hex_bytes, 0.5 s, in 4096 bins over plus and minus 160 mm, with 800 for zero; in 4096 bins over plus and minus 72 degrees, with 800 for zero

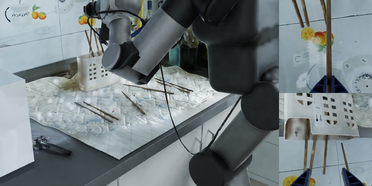R -40 320 1415, -83 53 18, -25 -7 -97, 40. L -182 224 1380, -44 28 85, -89 -6 -44, 5. Camera 547, 0 37 93, 100 0 0

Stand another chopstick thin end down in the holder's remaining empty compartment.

84381679081783667B9AD92380F8C18068637DFFFF
